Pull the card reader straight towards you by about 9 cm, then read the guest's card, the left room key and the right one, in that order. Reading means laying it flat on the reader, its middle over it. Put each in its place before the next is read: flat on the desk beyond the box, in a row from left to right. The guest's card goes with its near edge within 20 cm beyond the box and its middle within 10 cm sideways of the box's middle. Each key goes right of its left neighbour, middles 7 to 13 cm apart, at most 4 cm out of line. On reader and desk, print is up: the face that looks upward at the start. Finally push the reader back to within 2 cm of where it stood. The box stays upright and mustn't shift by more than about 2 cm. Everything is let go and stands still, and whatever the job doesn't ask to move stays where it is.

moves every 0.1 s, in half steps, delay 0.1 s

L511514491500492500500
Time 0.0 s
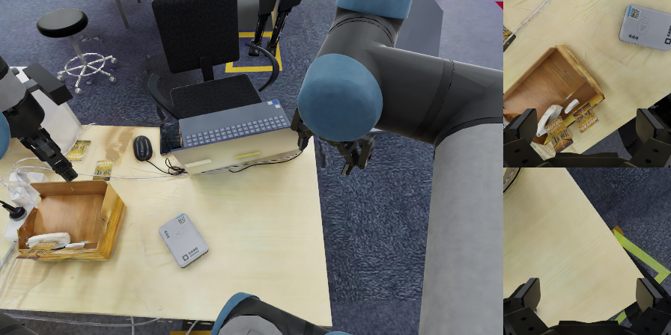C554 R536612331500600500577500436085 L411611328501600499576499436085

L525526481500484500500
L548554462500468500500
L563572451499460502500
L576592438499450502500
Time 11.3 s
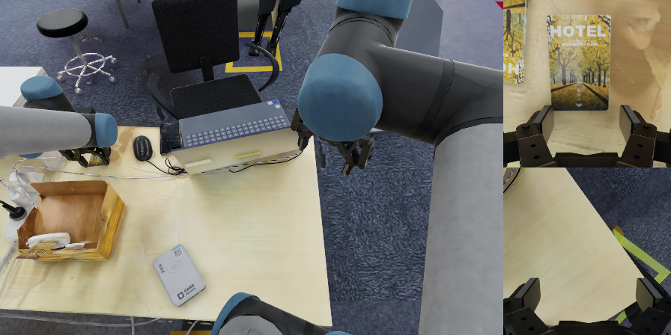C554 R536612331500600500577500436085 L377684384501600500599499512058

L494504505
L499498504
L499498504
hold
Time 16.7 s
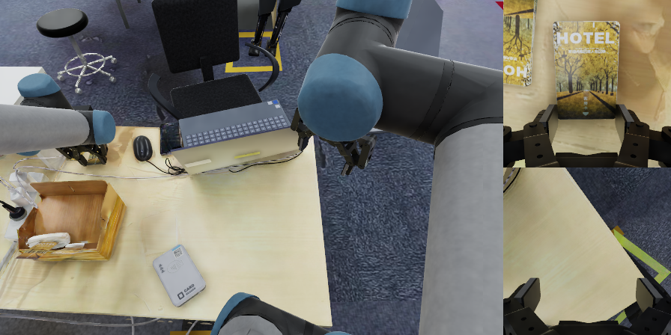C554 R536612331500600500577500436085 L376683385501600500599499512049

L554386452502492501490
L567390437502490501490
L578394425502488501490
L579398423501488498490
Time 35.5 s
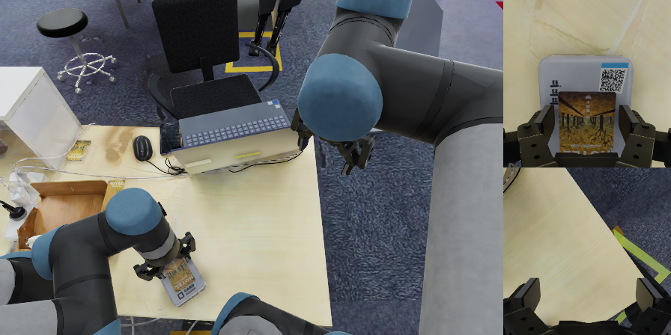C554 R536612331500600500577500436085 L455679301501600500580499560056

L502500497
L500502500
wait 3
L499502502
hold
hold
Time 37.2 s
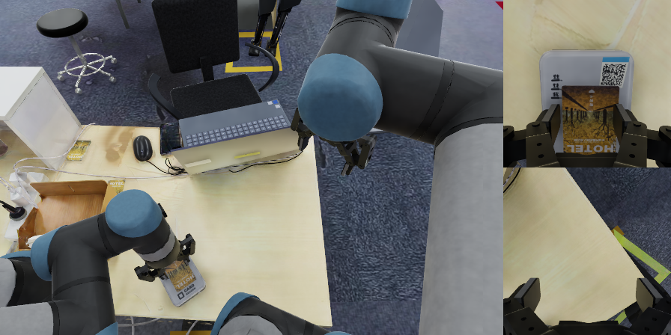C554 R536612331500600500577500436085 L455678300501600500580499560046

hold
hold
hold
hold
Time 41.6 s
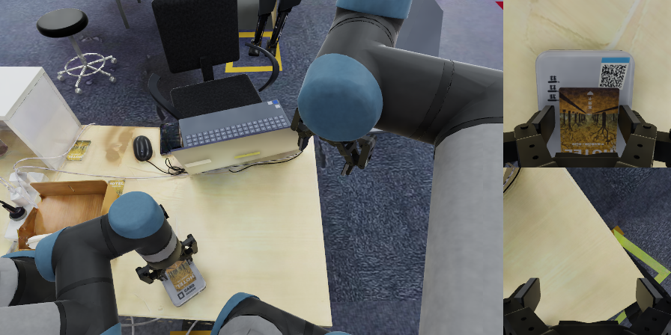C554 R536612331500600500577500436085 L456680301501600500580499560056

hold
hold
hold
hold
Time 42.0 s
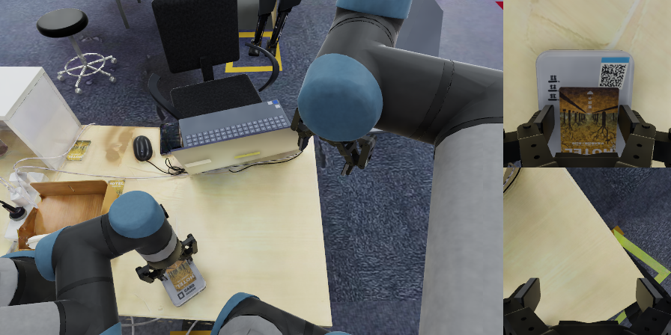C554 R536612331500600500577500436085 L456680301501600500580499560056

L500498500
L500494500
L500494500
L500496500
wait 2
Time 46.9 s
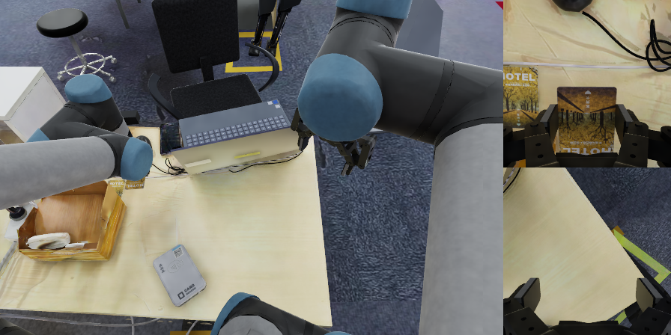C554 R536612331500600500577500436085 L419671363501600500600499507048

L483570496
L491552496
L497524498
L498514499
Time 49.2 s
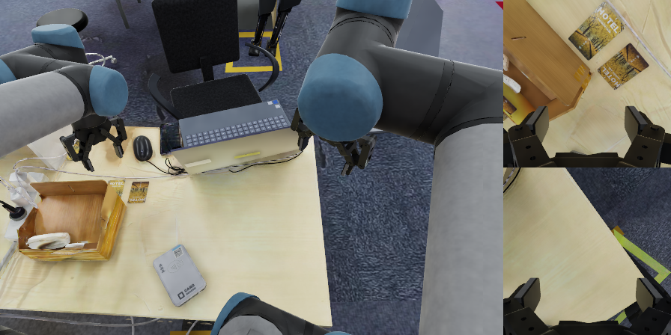C554 R536612331500600500577500436085 L409644354499596470558525578066

L467476410471404538500
L466502394471408546500
L464516386472408548500
L465528381471412556500
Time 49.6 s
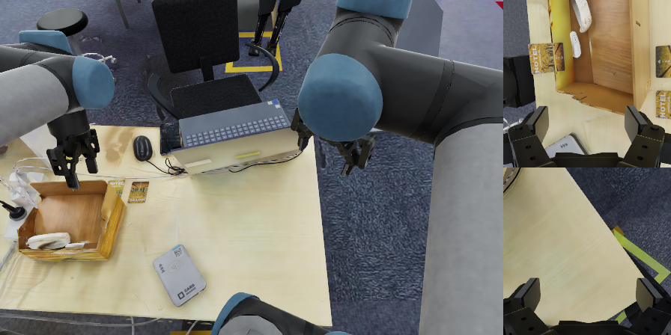C554 R536612331500600500577500436085 L404641337498588452497548588066

L467530385470414557500
L469530394471418563500
L470530399472420566500
L471528412470426572500
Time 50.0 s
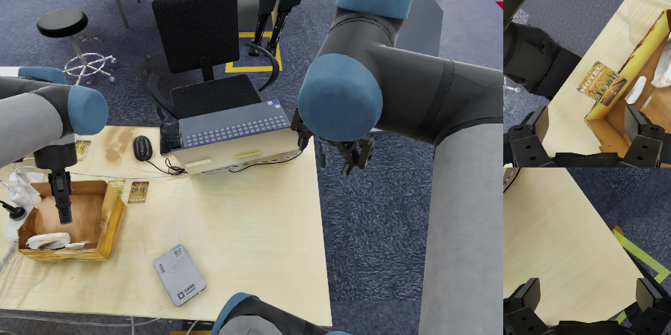C554 R536612331500600500577500436085 L398647317498576436437549560066

L474528421471428574500
L478530436471436574500
L482532444472440576500
L495538472481460552500
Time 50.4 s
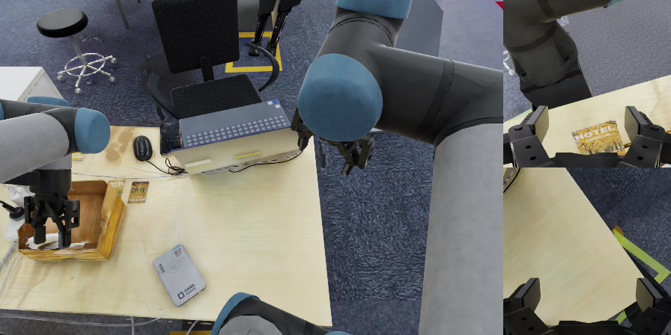C554 R536612331500600500577500436085 L393652303497562422403518518066

L506542495488478531500
L510528507497494508500
L505512503
hold
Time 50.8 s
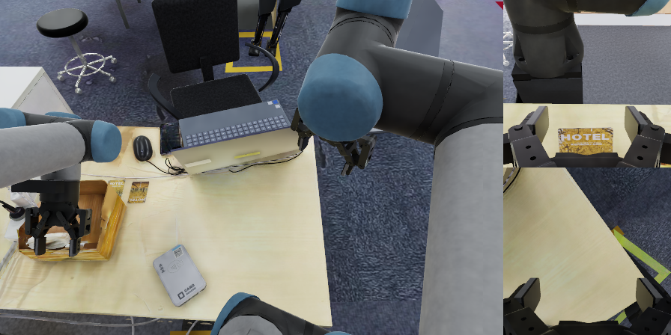C554 R536612331500600500577500436085 L393658301497556417400500503066

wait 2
L502508504
L503518507
L502522511
L502520511
L502512508
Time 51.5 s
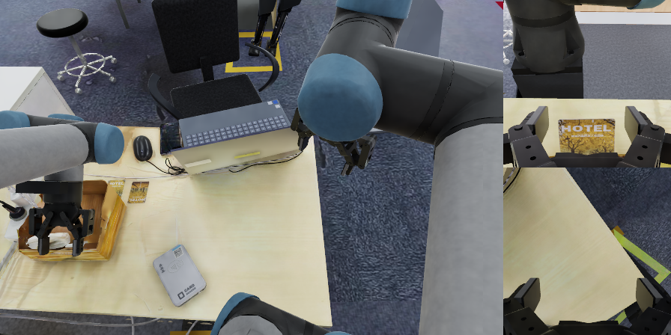C554 R536612331500600500577500436085 L394661303497556417400500503066

L499504504
L501500503500500500474
L501498503500500500474
L501500503500500500476
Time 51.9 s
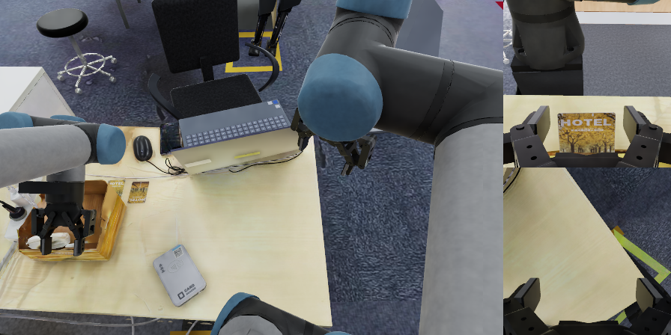C554 R536612331500600500577500436085 L394662303498556417400500503056

L501498503502500501491
L502498501502500501493
L502498501500500500493
L500500500500502500493
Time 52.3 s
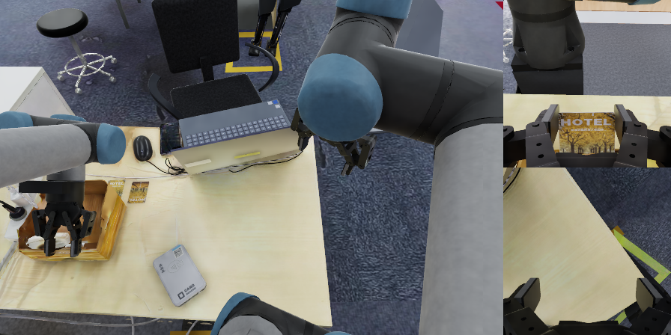C554 R536612331500600500577500436085 L394662303497556417400500503047

hold
hold
hold
hold
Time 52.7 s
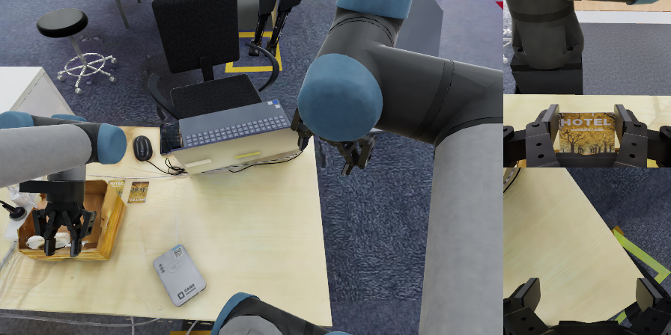C554 R536612331500600500577500436085 L394662304497556417400500504047

L499482487
L500466476
L514456469508514481490
L529458472517526461490
L550478484527548439490
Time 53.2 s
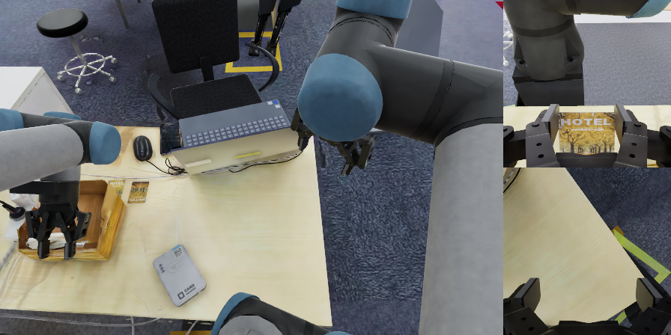C554 R536612331500600500577500436085 L395656300497558419400505508047

L561496496533558431490
L574514505536570430490
L580516507535572432490
L592520507535576439490
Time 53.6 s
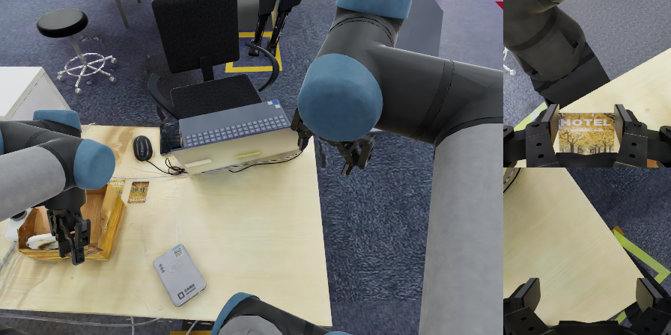C554 R536612331500600500577500436085 L406656299497575434420538546047

L596524508535580442490
L604528508536584447490
L606530508537586450490
L605530506537590457490
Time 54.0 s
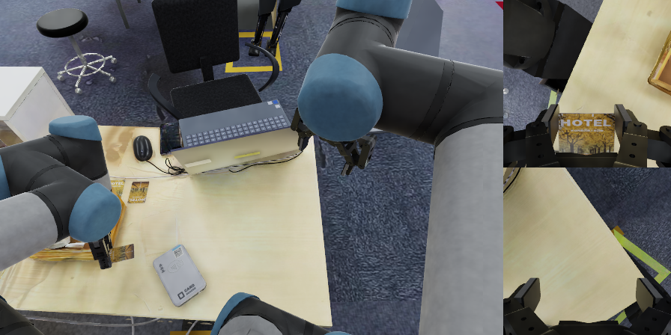C554 R536612331500600500577500436085 L424660301498588453470544585047

L599528507538590463490
L589526508538594470490
L582524508537594474490
L570524507537598482490
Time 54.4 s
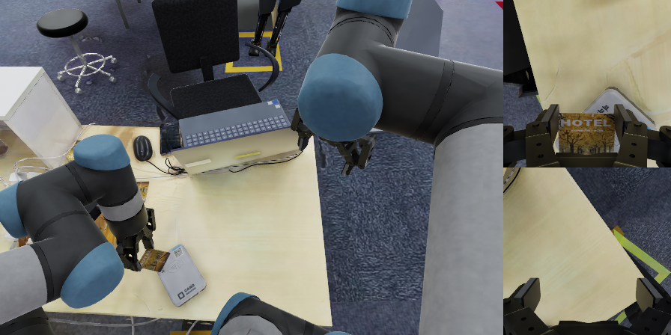C554 R536612331500600500577500436085 L440664302500596473523526594047

L563526507536596486490
L545546505529576493490
L532566503519552496490
L513562502510524500490
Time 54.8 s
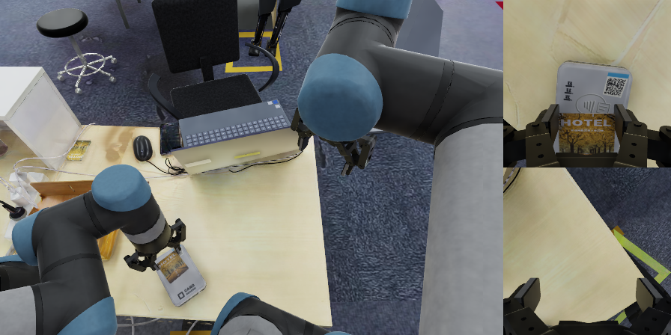C554 R536612331500600500577500436085 L451669303500600496573503568047

L504546501504510501490
L498520499
L498512499
hold
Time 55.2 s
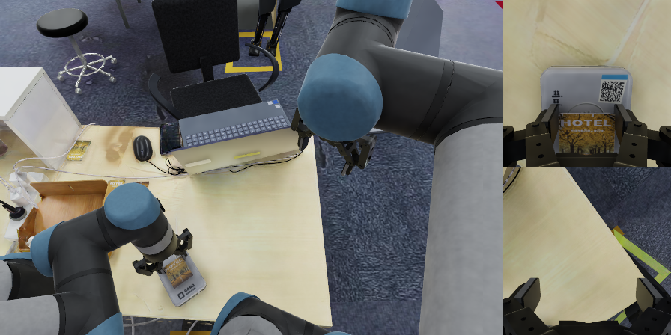C554 R536612331500600500577500436085 L453678304500600500580500560047

hold
hold
hold
L498500499500500500514
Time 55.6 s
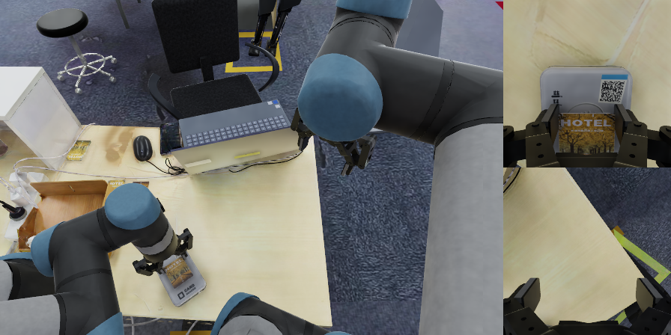C554 R536612331500600500577500436085 L453678304500600500580500560047

L500502500500500500509
L505502493500500500509
L509502487
L514500480
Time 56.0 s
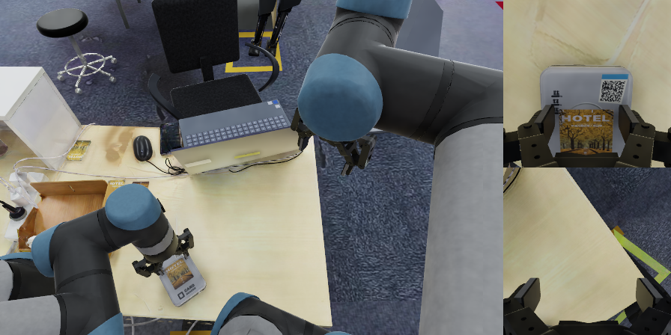C554 R536612331500600500577500436085 L454679303500600500580500560056

L516500477
L515500479
L512500482
L507500490
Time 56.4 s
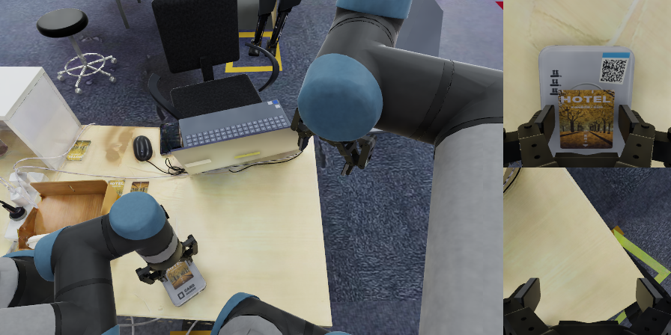C554 R536612331500600500577500436085 L456679299500600500580500560056

L502500497
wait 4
L500500500
L500502500
hold
L500502500
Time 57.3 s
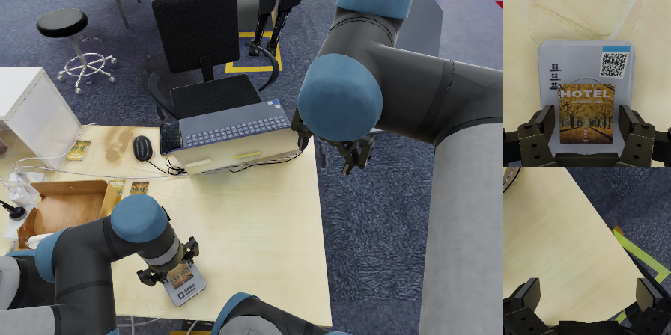C554 R536612331500600500577500436085 L457679299500600500580500560056

L500502500
L500504500
hold
hold
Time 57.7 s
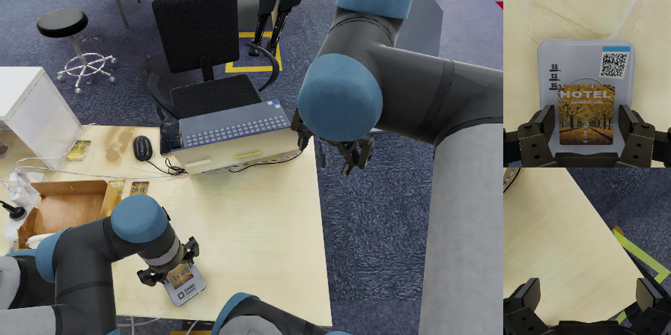C554 R536612331500600500577500436085 L457679299500600500580500560056

hold
hold
L500500500500500500490
L500500500500500500490
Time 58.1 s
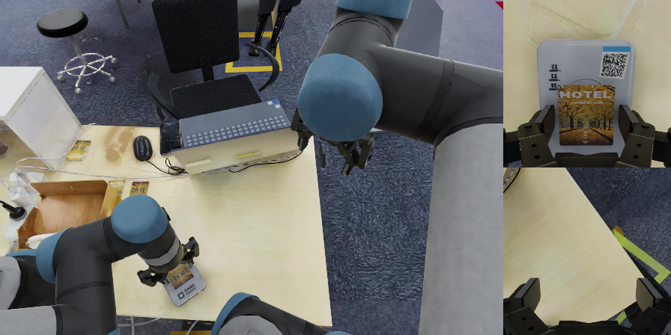C554 R536612331500600500577500436085 L457679299500600500580500560055

L500500500500500500491
L498496499
L500498500
hold
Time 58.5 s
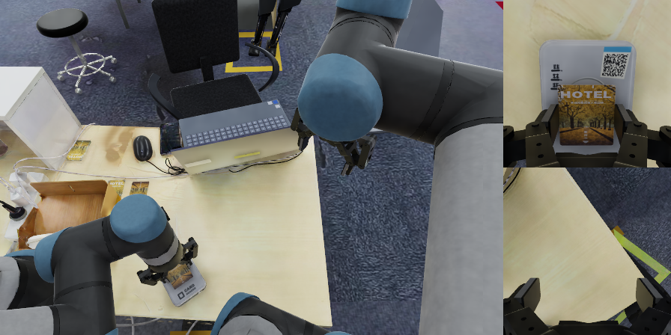C554 R536612331500600500577500436085 L457679299500600500580500560047

hold
hold
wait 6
L497480505500502500493
L494460513500504500493
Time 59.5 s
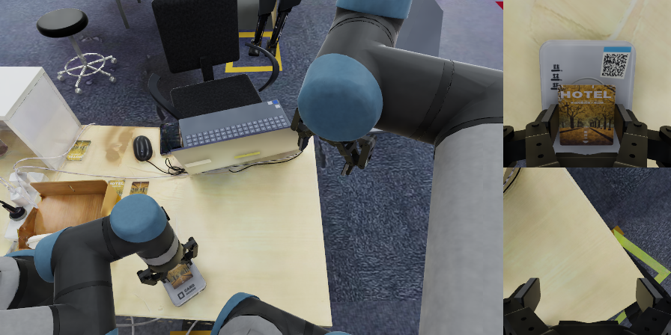C554 R536612331500600500577500436085 L457678299500600500580500560047

L471464556498518499493
L451484593498532499490
L432504628500544500490
L433508633500546500490
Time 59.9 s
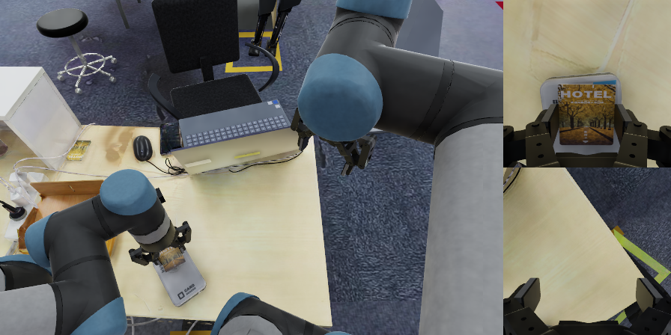C554 R536612331500600500577500436085 L451674310500600499587500549047

L434512639500548500490
L435512640500548500490
L441512642500546500490
L448512644500542500490
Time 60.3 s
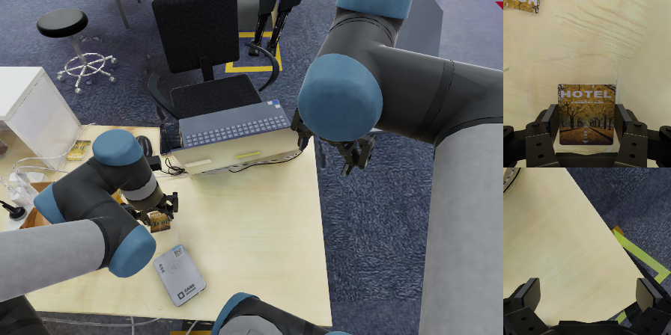C554 R536612331500600500577500436085 L439675334500600499598500521047

L471530621500530500490
L489546597500518500490
L503550553
L501542530
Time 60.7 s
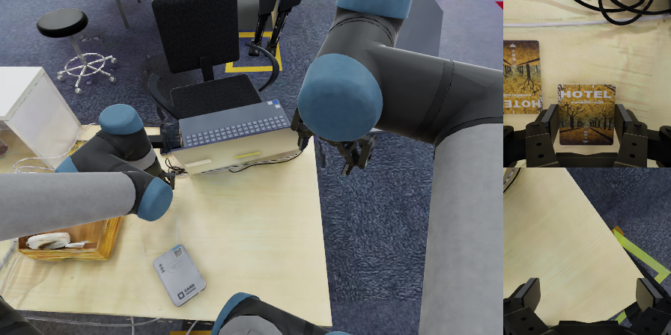C554 R536612331500600500577500436085 L434681355500600499600500504047

L500524507
L499514504
L500504500500500500519
L500504500500500500519
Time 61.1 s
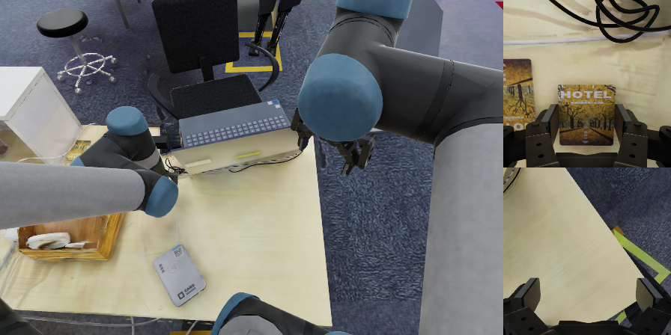C554 R536612331500600500577500436085 L435684357500600499600500503047

L500502500500500500519
L498502499500500500509
hold
hold
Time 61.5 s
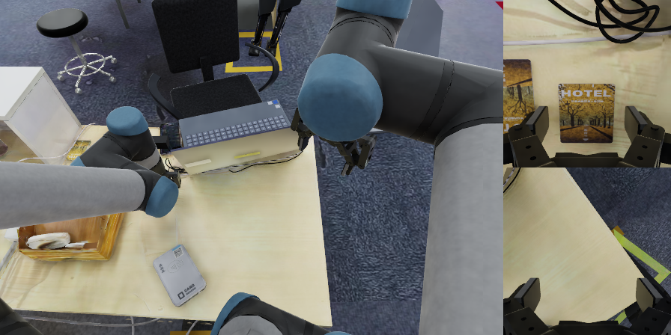C554 R536612331500600500577500436085 L435685357500600499600500503066

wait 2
L498484492
L497466486
L498450450500492500500
L502446419500486500500
L513454385500478500505
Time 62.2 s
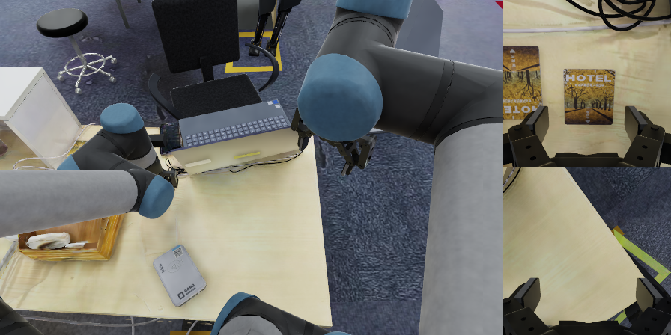C554 R536612331500600500577500436085 L434679352500600499600500506066

L523462375500476500505
L542474369500474500507
L554476372500474500500
L569482378500472500514
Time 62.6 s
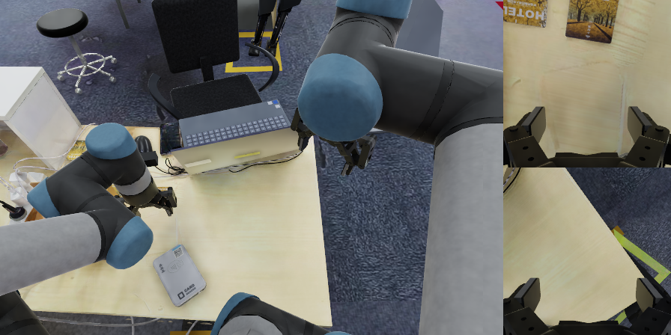C554 R536612331500600500577500436085 L439673330500600499598500521072

L573484380500472500512
L576488382500470500510
L576490382500472500500
L576498382500468500500
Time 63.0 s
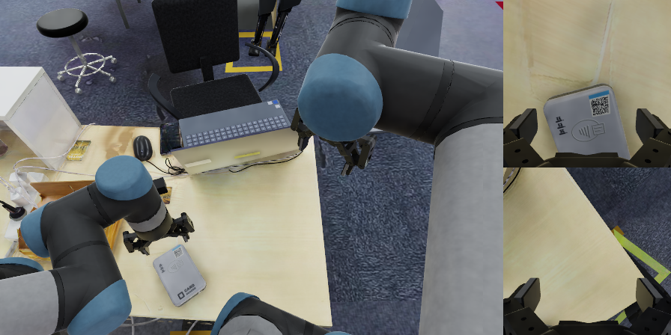C554 R536612331500600500577500436085 L452670309500600500593500538085

L576504382500468500500
L565522392500468500500
L558534402500470500500
L534544436500482500500
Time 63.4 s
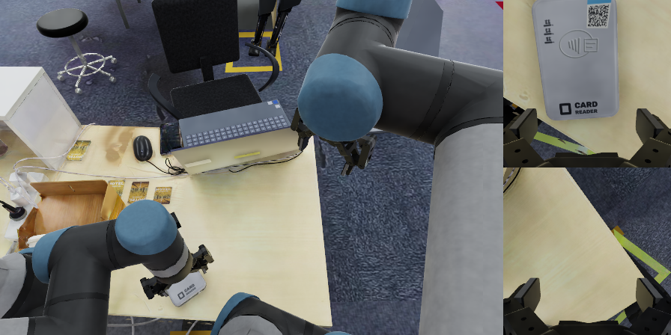C554 R536612331500600500577500436085 L465672289500600500583500555085

L519542465500490500500
L503528492
L502512497
hold
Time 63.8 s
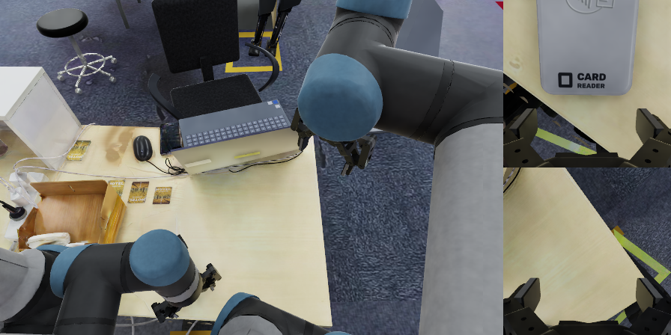C554 R536612331500600500577500436085 L469678282500600500580500561085

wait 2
L500518500
L497536501500502500500
L497550501
L497548501
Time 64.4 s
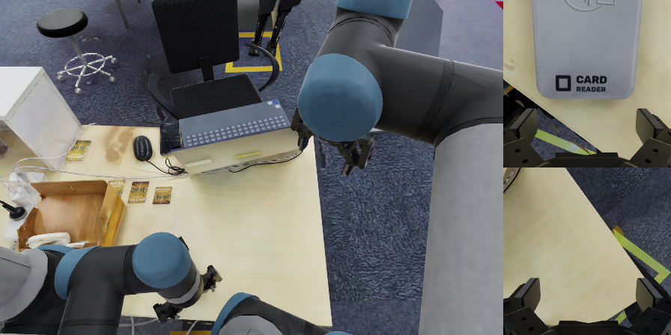C554 R536612331500600500577500436085 L469682282501600500580500560085

L497530505
L490512510
L487498515
L486496517
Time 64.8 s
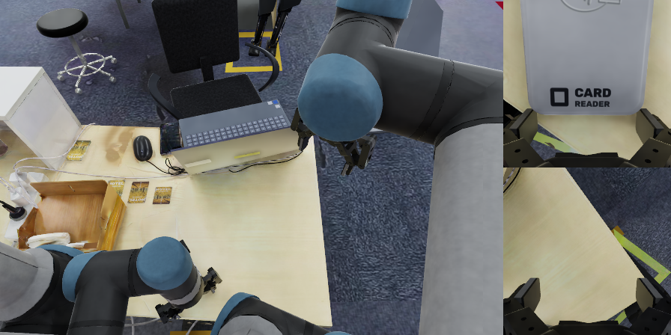C554 R536612331500600500577500436085 L468687284500600500580500560085

L492496512
L497496505
L500496500500500500486
L500496500500500500486
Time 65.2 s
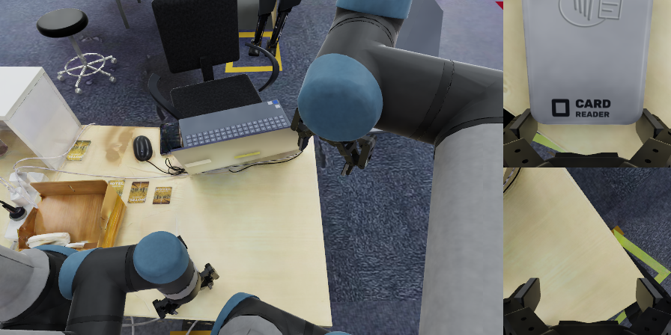C554 R536612331500600500577500436085 L466686285500600500580500560084

L502496501500500500487
hold
hold
hold
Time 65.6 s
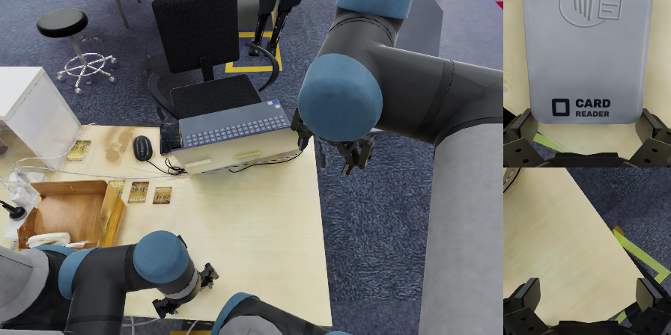C554 R536612331500600500577500436085 L467686285500600500580500560083

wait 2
L500496517
L499494533
L499496558
L499500572
L499500582
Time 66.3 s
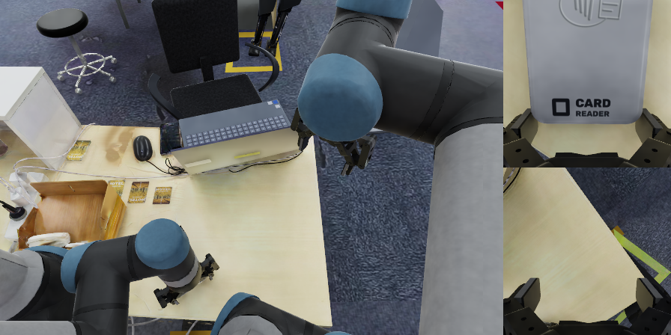C554 R536612331500600500577500436085 L467685292500600500580500560083

L499500582500498500490
L500500563
L499502548
L500502522500500500514
